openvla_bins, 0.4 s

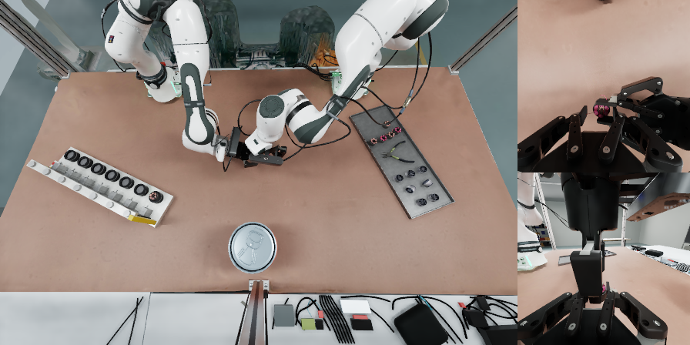R 34 -69 877, 97 22 15, -16 93 -32, 36. L 42 -70 880, 1 32 95, -99 -15 6, 58. Camera 943, -2 -33 -94

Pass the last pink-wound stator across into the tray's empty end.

128 128 128 128 128 128 0 128 128 128 128 128 128 166
